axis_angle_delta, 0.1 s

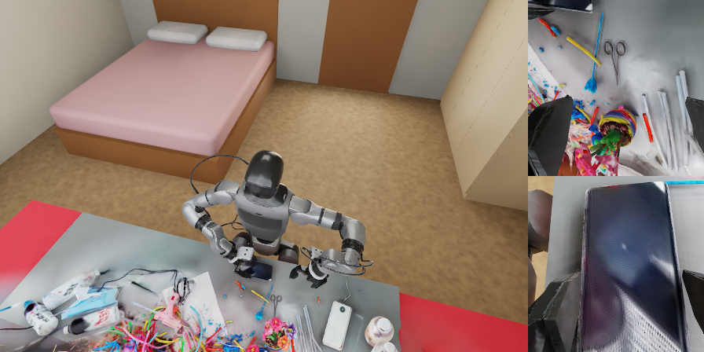R 124 -13 27, -1 72 -70, 100 0 -1, 71. L 187 192 160, 10 -42 -90, -7 90 -43, 80. Camera 664 195 1141, -67 -20 -71, -28 96 0

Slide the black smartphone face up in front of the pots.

right position: 0.1 -0.2 -0.6; rotation: -0.81 -0.43 -0.39 0.6; gripper: 3.1
left position: 0.0 0.0 0.0
